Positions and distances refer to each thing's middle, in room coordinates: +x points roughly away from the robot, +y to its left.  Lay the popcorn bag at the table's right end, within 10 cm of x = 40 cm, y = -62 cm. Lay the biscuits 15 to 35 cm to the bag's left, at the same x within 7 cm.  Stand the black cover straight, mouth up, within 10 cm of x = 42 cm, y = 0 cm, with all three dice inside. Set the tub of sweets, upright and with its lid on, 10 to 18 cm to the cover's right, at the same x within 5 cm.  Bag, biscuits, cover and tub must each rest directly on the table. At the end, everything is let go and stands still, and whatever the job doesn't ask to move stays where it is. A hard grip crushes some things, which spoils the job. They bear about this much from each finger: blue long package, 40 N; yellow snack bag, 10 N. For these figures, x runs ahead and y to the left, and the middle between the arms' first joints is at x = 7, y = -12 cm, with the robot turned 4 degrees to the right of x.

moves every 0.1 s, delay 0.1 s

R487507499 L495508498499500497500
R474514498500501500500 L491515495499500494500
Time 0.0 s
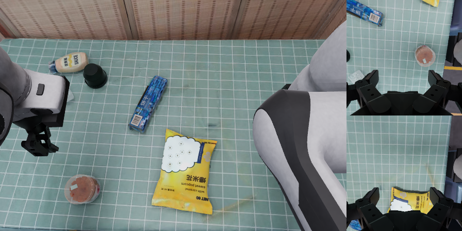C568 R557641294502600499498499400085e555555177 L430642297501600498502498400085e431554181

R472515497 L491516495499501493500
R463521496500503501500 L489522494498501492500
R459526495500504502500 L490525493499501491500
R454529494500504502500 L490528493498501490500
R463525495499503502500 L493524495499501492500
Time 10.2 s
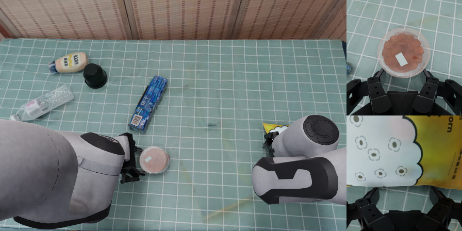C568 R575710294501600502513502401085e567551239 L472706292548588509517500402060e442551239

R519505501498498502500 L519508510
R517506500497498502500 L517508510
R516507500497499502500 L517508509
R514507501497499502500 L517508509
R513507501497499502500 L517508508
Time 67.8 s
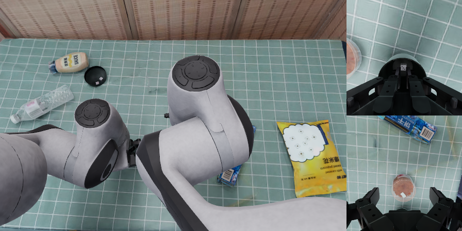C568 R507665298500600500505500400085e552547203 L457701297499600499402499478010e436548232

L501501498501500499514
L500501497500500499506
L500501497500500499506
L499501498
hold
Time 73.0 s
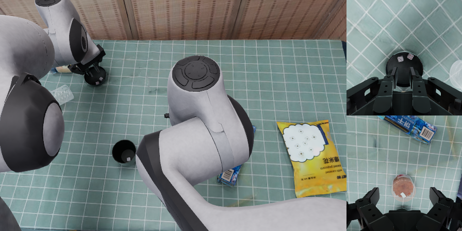C568 R507665298500600500505500400085e552547203 L423700373500600501426501432021e437573275

L499506509499496500500
L500503509500496500500
L500501509500496500500
L500499508500496500500
L500499508500496500500
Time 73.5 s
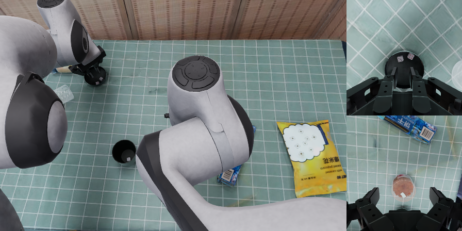C568 R507665298500600500505500400085e552547203 L423702374500600500427500432021e437574277

L500499508500496500500
L501500506
L501500504
hold
hold
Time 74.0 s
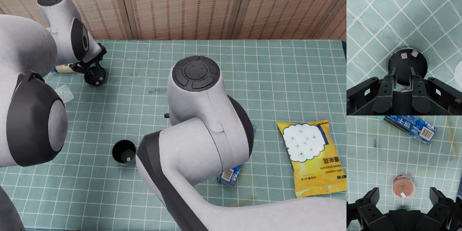C568 R507665298500600500505500400085e552547203 L423702376500600501429501430021e437575277

L499499498
L499499497
L499499498
L499499498
L499499499
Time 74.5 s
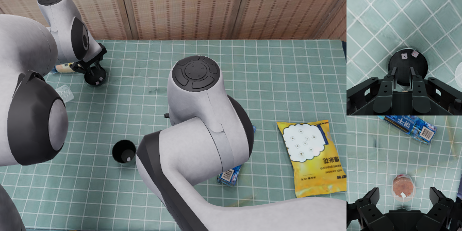C568 R507665298500600500505500400085e552547203 L423702376501600500429500429021e436576278

L499499499
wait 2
L500503499
L501506498
L501506498
L501509498
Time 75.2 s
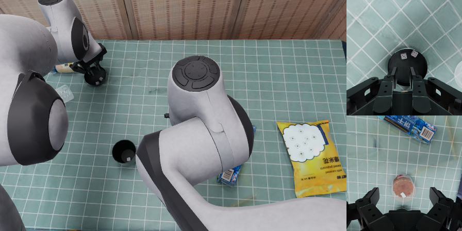C568 R507665298500600500505500400085e552547203 L423703376500600500429500430021e436576278

L501511498
L500512498
L500513499
L500513500
L500512501
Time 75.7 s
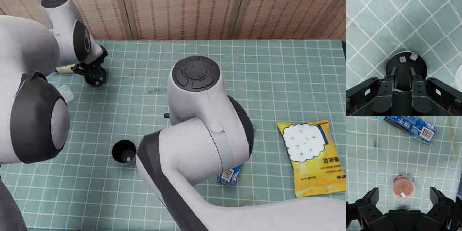C568 R507665298500600500505500400085e552547203 L423705375500600498429499430021e437577278

L500509502
L500507503
L500505503
L500504504
L500504504
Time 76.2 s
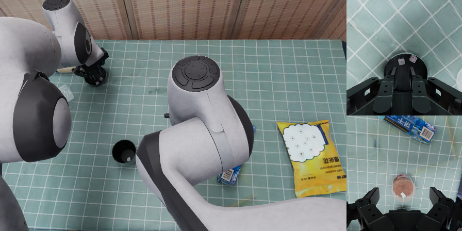C568 R507665298500600500505500400085e552547203 L424707374500600498429498430021e437578279

L500504504
L501504502
L501503500
L501502499
hold
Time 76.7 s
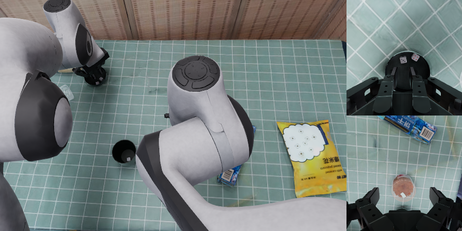C568 R507665298500600500505500400085e552547203 L423708375499600500429500430021e437578280

L501499498
L501499498
L501499498
L501498498
L501498499
L501498499
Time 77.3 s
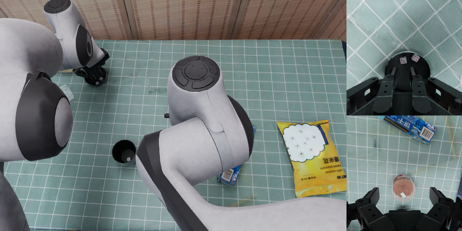C568 R507665298500600500505500400085e552547203 L423709375500600500429500429021e437578280

L501498499
L502497497
L504497495
L506497494
L507497492
L508497492
L508496491
L506496493
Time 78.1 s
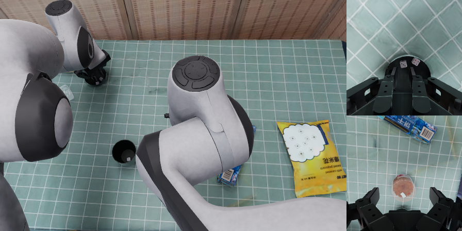C568 R507665298500600500505500400085e552547203 L425709374500600500429500430021e437578279

L504495495
L503495496
L502495497
L502495497
L502495497
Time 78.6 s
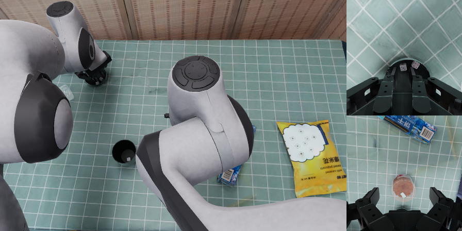C568 R507665298500600500505500400085e552547203 L426709373500600500429500430021e437577279

L501497498
L500498499
hold
L498501500
L498501500
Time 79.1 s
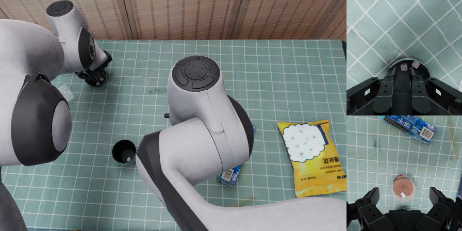C568 R507665298500600500505500400085e552547203 L426708372501600500429501430021e437576278

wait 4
L500502501
L500504501
L500504501
L500504501
L500503501
L500503501
L500503501500501500479
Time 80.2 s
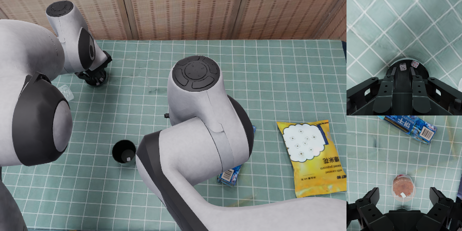C568 R507665298500600500505500400085e552547203 L426708372500600500429500430021e438576278

L500503501500501500479
L500503501500500500481
L500503501500501500490
L500503501500501500490
L500503502500500500490
L500503502
L500503502
L500503501
L500503501
L499494502
L498485502
L501467495
L504448489
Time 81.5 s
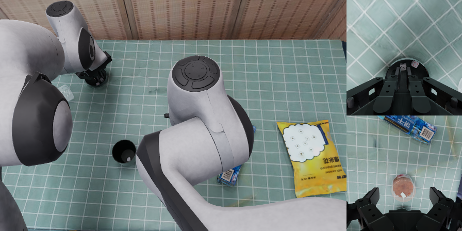C568 R507665298500600500505500400085e552547203 L426708372500600500429500430010e438574276

L509431477
L513420463
L509435462
L510450451
L510466445
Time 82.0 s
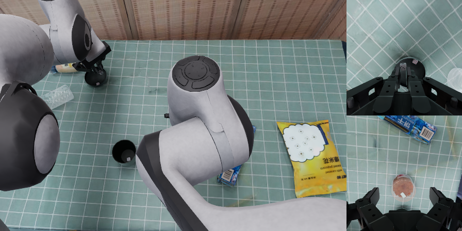C568 R507665298500600500505500400085e552548203 L430691370501600502429502430010e438567269

L512476440497500501490
L514481438
L516483439
L515484440
L515484440
